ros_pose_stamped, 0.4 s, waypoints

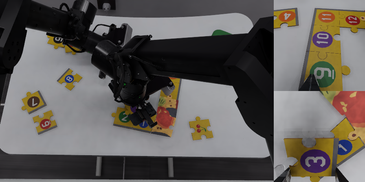R 250 13 42, 0 2 -100, -85 -53 -1, 52. L 409 16 11, -11 -84 -53, -99 14 -2, 0. Camera -12 10 711, 42 -2 -91, 0 -100 2
right_pose: {position: {x: 0.2496, y: 0.0134, z: 0.0421}, orientation: {x: -0.875, y: 0.484, z: 0.008, w: 0.009}}
right_gripper: {position: 0.0520}
left_pose: {position: {x: 0.4088, y: 0.0162, z: 0.0113}, orientation: {x: 0.570, y: -0.663, z: 0.325, w: 0.361}}
left_gripper: {position: 0.0000}

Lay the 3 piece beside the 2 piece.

right_pose: {position: {x: 0.2584, y: 0.0903, z: 0.0339}, orientation: {x: -0.642, y: 0.766, z: 0.007, w: 0.012}}
right_gripper: {position: 0.0416}
left_pose: {position: {x: 0.4085, y: 0.0210, z: 0.0001}, orientation: {x: 0.585, y: -0.665, z: 0.310, w: 0.346}}
